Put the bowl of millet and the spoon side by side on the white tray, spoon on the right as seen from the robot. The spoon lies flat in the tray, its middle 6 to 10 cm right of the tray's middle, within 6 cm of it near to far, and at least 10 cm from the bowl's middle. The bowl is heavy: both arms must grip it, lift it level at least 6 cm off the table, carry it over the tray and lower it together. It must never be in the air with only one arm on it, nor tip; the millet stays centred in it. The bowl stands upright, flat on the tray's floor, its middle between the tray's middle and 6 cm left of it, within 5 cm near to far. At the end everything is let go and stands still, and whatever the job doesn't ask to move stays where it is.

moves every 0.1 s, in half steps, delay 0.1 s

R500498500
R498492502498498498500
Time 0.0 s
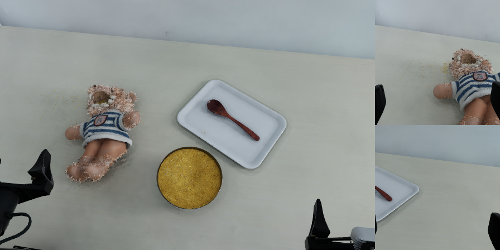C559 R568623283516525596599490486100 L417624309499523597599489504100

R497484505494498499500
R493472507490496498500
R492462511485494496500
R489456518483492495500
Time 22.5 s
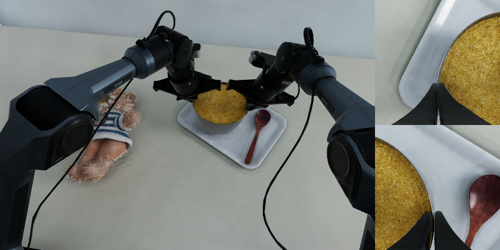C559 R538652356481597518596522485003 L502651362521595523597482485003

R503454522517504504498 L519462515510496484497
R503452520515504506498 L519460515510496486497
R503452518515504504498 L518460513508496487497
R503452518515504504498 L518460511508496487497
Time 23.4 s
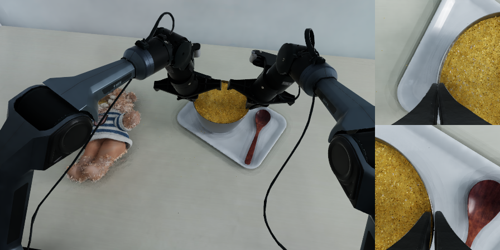C559 R539651357481596521597522486003 L503650363524594526597480484003

R498468510509502505498 L511470506505496491497
R495478509505502503498 L509480505503496493497
R495488505 L507490503
R494496503 L504498501
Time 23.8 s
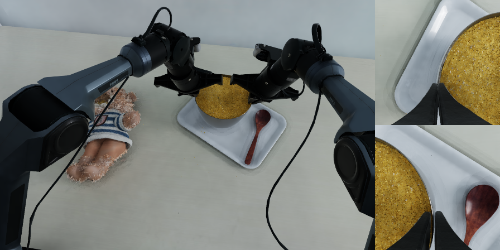C559 R539647359481595525596523487004 L503647364526592528596478484003

R494500499 L504500499
R494500499 L504502497
R494500499 L504502497
R496500499 L504502499
L504502499
L504502497
L504502499
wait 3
R498516500 L502514500
R498526500 L502524500
R498534500 L502532500
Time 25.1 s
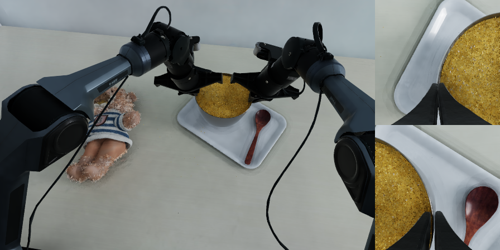C559 R540648359481595526596523487004 L504647364526592529596477485003

R498534500 L502530500
R496534499 L502530498
R496530499 L500528498
R496530499 L500528498
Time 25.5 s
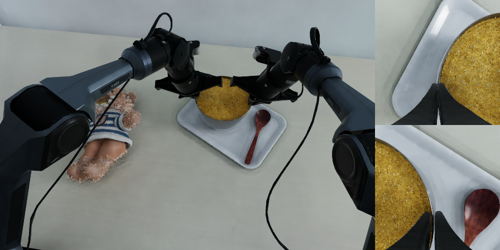C559 R540651359481595525596523487004 L504651364527592529596477486003

R495530497 L500528498
R495532497 L500528498
R495528497 L499524496
R495526495 L499522496
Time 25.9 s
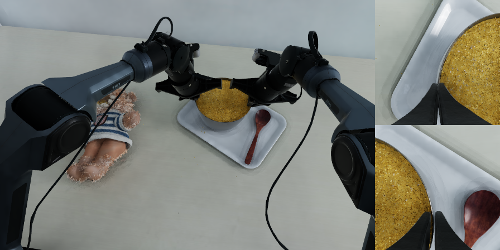C559 R540652360481595526596523487004 L504652365527592530596476486003

R495526495 L499522494
R495526495 L499522494
R495526495 L499522494
R495526493 L499522494
R495524495 L499522494
R495524495 L499520494
